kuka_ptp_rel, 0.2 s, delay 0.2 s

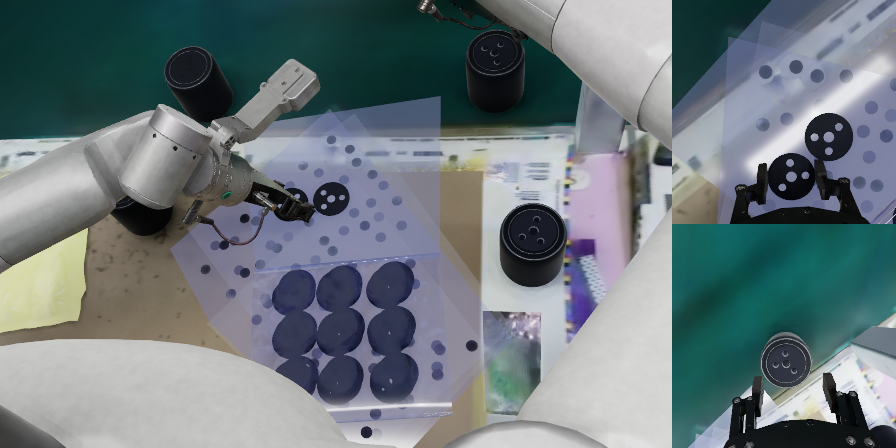R joints 77 31 -85 -74 148 11 -80, 563 -192 154, 30 -18 -94, -53 -85 -1, 56. L joints -43 31 72 -96 -92 56 45, 408 56 16, 29 -20 -94, -56 -83 0, 45. Camera 12 -212 856, 39 22 -90, 10 -98 -19

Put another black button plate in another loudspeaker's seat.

R: GRIP(56.9)
L: PTP_REL {A1 -3.09, A2 0.78, A3 1.04, A4 -2.14, A5 -6.25, A6 -0.21, A7 3.85}
L: GRIP(39.1)
